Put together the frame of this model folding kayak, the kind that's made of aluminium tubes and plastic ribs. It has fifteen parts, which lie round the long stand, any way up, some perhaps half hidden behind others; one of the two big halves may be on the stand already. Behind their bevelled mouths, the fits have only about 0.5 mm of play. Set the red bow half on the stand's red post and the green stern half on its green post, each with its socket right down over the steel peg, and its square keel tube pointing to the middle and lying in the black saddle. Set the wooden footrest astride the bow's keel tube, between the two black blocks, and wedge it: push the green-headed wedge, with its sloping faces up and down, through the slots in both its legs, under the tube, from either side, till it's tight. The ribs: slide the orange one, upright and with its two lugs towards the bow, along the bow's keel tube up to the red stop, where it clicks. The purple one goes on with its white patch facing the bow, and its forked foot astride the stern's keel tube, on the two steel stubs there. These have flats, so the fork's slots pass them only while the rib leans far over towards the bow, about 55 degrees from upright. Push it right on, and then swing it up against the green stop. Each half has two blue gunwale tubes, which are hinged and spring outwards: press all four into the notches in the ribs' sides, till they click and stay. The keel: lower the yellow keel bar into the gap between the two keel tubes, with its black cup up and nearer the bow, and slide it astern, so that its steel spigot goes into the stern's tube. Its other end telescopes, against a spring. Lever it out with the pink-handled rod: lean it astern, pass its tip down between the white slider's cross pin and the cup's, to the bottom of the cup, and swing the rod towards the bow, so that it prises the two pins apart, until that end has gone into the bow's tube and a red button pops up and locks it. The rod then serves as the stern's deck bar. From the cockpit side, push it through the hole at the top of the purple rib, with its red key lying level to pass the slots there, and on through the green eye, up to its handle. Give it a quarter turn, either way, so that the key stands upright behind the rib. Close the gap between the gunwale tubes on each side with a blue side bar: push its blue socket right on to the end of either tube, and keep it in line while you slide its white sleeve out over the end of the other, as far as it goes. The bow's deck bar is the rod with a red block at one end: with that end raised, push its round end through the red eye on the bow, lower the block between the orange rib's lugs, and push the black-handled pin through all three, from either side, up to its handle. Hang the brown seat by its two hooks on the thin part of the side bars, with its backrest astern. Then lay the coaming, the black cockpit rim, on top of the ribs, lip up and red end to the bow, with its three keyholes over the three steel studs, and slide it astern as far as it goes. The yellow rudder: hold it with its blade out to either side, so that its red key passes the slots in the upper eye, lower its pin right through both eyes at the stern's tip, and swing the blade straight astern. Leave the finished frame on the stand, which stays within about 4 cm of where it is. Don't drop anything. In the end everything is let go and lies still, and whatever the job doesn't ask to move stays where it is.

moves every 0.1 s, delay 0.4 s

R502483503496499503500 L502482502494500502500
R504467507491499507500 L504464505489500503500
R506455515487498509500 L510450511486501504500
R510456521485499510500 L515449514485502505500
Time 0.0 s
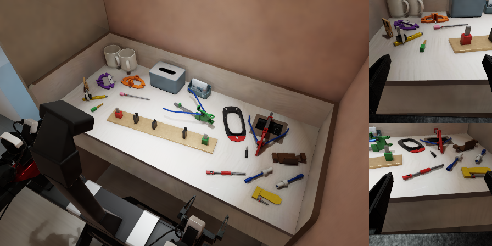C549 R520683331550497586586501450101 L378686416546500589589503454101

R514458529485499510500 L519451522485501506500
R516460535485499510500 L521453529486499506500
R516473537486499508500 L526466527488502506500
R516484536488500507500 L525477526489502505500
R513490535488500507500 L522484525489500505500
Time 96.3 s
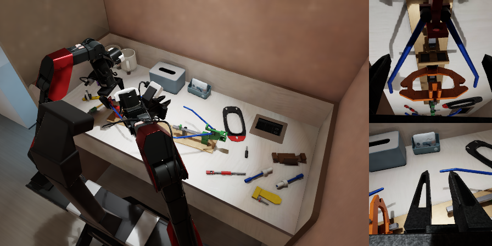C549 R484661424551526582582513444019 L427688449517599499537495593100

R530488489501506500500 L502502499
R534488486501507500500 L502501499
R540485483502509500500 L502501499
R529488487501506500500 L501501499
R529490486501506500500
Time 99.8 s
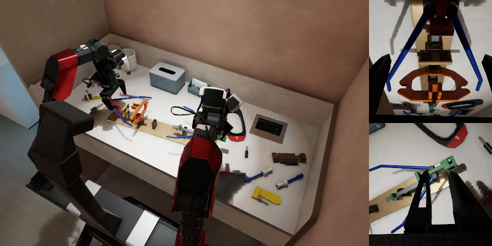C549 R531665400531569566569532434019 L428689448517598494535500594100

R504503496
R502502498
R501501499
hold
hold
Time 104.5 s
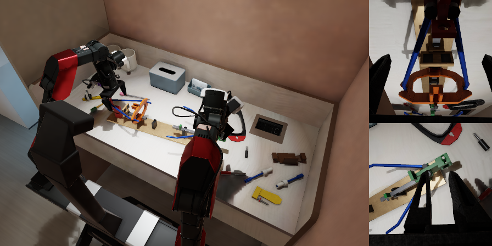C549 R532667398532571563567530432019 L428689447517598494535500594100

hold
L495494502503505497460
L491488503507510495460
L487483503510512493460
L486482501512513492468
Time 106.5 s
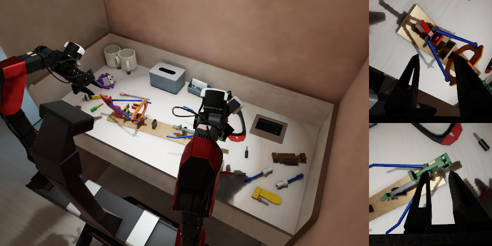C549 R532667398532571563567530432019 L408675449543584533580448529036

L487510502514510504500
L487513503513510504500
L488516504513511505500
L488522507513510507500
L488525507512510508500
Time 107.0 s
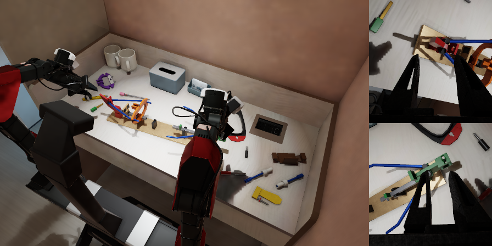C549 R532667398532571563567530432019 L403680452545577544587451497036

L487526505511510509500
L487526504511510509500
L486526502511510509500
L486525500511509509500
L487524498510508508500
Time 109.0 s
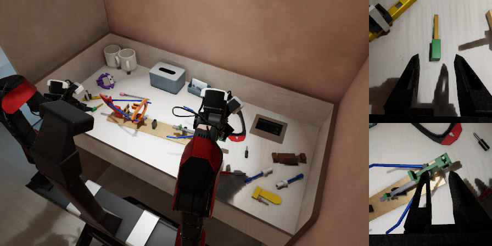C549 R532667398532571563567530432019 L390707458542567561583498445036

L503506503500501501500
L504511506
L504513506
L503508502
L503506502
L503506503
L503507504499501501500
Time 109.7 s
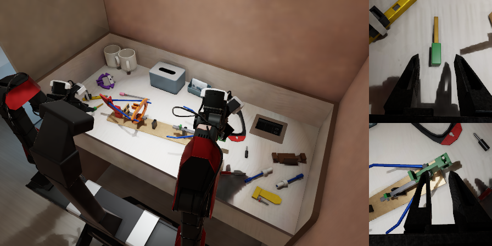C549 R532667398532571563567530432019 L391710459542567561583499444036

L503507504
L502505503
L502503503
L503503503
L502502502
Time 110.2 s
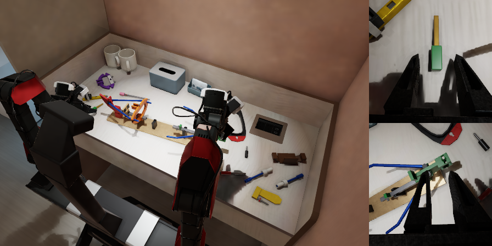C549 R532667398532571563567530432019 L393713461542568560583498444036

L501502500
hold
hold
L500501500499500500465
L500501500499500500465
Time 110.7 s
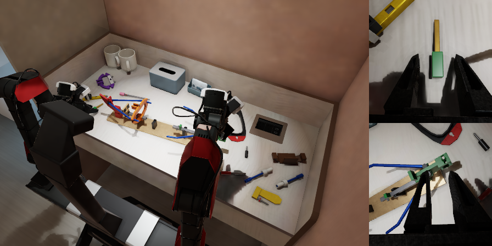C549 R532667398532571563567530432019 L394714462543567561582499443036

L500502499499500500479
L500501499500500500490
L500501500500500500490
L500501499500500500490
L501490498
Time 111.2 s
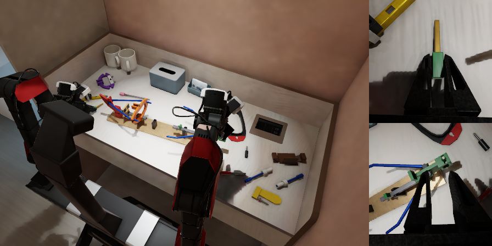C549 R532667398532571563567530432019 L393714463542567561582499443011

L503480497501500500490
L508471488506498502490
L512465482511496503490
L516469473512498501490
L514475470513497500490
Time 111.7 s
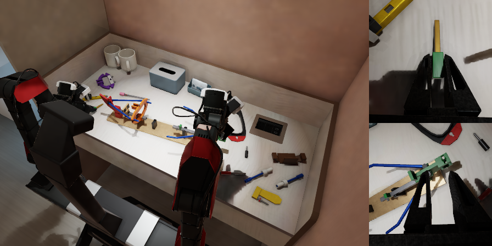C549 R532667398532571563567530432019 L394713461542569559582498443011

L512480471512497500490
L511482470508496497490
L509484468505494494490
L507487468499492492490
L506490471494491491490
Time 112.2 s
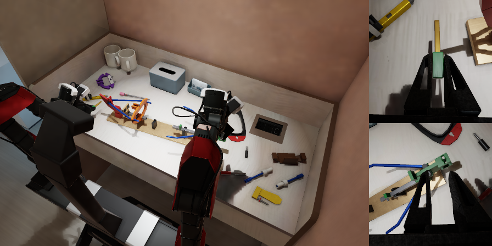C549 R532667398532571563567530432019 L398701451533560573587510452011

L507488476494490492490
L508488477495491492490
L521494482496497496490
L533500487497501500490
L539507492497504503490
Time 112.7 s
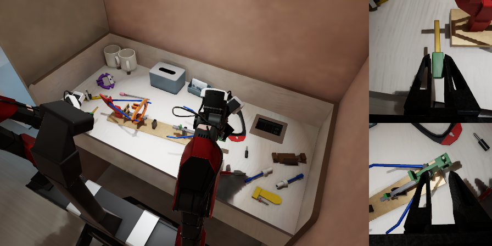C549 R532667398532571563567530432019 L400696435524560577596498472011

L538511495498507504490
L535511497498506503490
L527508498498504501490
L522506499499504501490
L519506499500503501490
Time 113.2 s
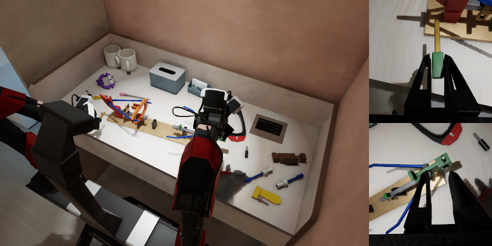C549 R532667398532571563567530432019 L412697429523564573596495474011

L518505499500503501490
L515504500
L513502501500502500490
L511502500
L509500500500502499490
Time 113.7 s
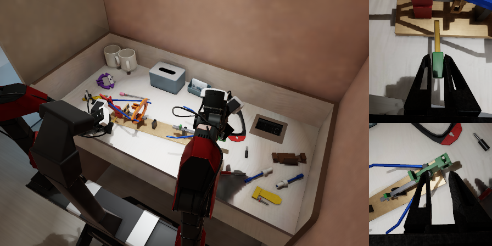C549 R532667398532571563567530432019 L423703429524567570595500467011

L508500501
L508501503
L508501504500501500490
L506500503
L504498503
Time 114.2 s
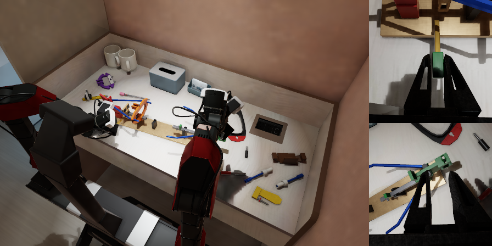C549 R532667398532571563567530432019 L427705429525568569594500465011

L502497502
L502497501
L502497501
L502497501
L501498501
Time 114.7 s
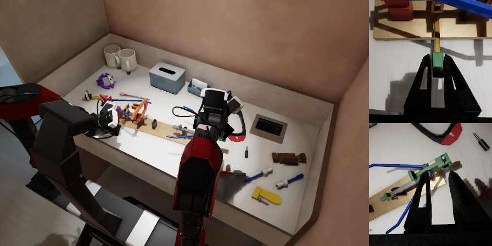C549 R532667398532571563567530432019 L429706429525568568593501464012

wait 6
L501499503501499499490
L502498506502498499490
L501498505
L501500504
L501501503
L502501504
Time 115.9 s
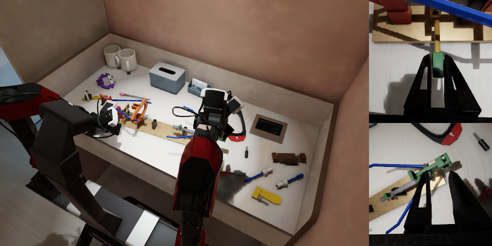C549 R532667398532571563567530432019 L430705430526567569594499465012

L502501504
L502501504
L501501504
L502501505
L503501507
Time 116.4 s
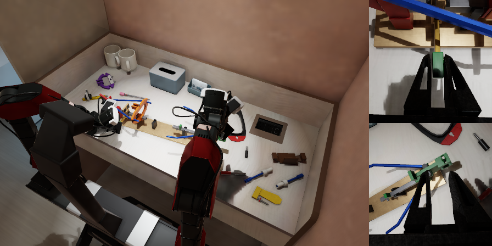C549 R532667398532571563567530432019 L430704432526567570594500466012

L502501505
L502501505
L503501506
L502501505
L502502505
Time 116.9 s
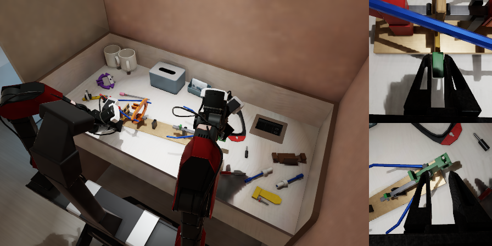C549 R532667398532571563567530432019 L431704434526567570594500466012

L503502506
L502501505
L502501505
L502501506
L502501505
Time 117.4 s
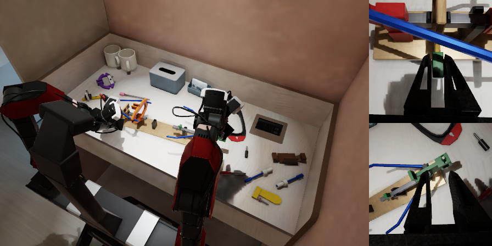C549 R532667398532571563567530432019 L432705437526567570594500466012

L502501504
L502501504
L502501505
L500500500
hold
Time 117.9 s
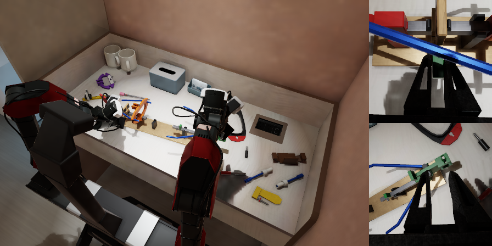C549 R532667398532571563567530432019 L432705438526567570594500465012

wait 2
L500501501499500501490
L500501502498500501490
L502500503
L502500505
L500500500
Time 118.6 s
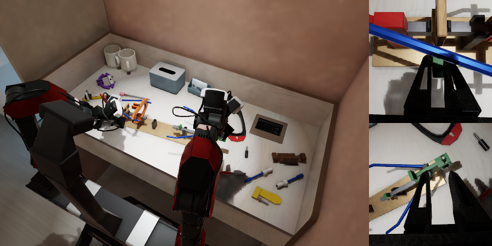C549 R532667398532571563567530432019 L432705439526567570594500465012

hold
hold
hold
L500500500498500501490
L500500500496500502490
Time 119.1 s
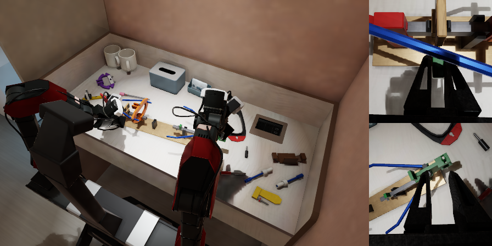C549 R532667398532571563567530432019 L433705439525568569594500465012

L501499501495500502490
L501499501495500502490
L501499501496500501490
hold
hold
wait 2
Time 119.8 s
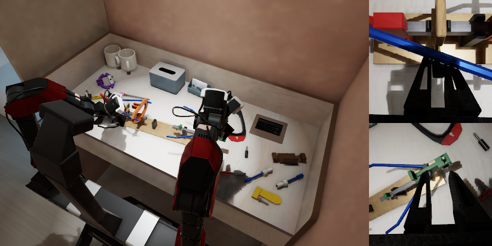C549 R532667398532571563567530432019 L433704439523573564594501465012

L501500502
L502499504
L502499505
L503500506
L503500506
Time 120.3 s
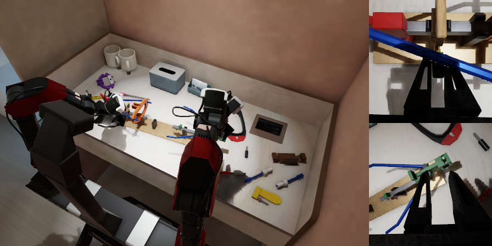C549 R532667398532571563567530432019 L433704439523574563594501465012

L500500500
L500500500
hold
hold
hold
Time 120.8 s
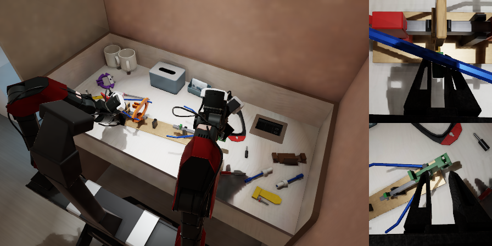C549 R532667398532571563567530432019 L433704440523574563594501465012

L500500499502500499490
L500500499504501499490
L500500499505501498490
L500500499505500498490
L499500499505500499490
L500501498505500499490
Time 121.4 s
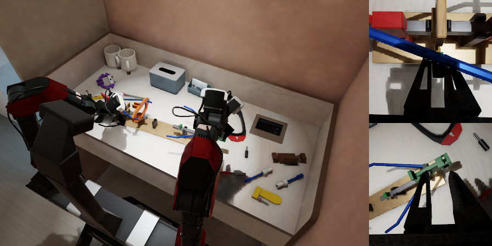C549 R532667398532571563567530432019 L433705440524573565594500465012

L500501498504501499490
hold
hold
hold
hold
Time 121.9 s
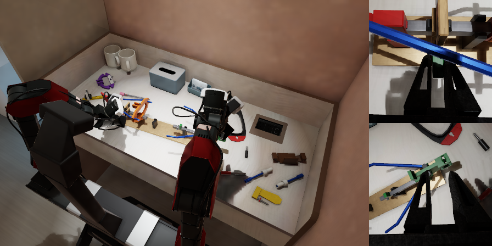C549 R532667398532571563567530432019 L433705440525567570594501465012

hold
hold
hold
hold
hold
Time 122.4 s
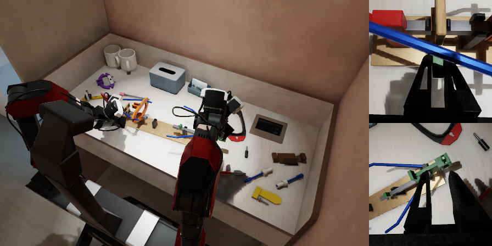C549 R532667398532571563567530432019 L433705439526566570594501465012

hold
L500500503
L501500505499499500490
L502500505
L502500506
L502501505
L502500505
L502500504
L501500503
L501500502
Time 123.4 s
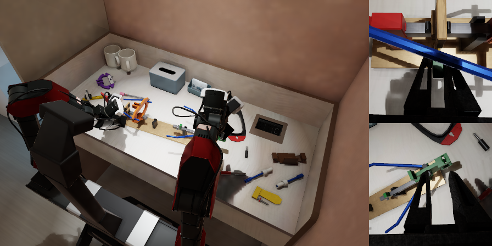C549 R532667398532571563567530432019 L433705441526567570594501465012

L501500502
L501500502
L501500502
L501500502
L500500502
hold
L500500500
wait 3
R487494505505498499500 L500500500500500500514
R475488511509496498500 L500500500500500500512
R469486511510495498500 L500500500500500500509
R468484511510495499500 L496498494
R466485512510495499500 L495493489
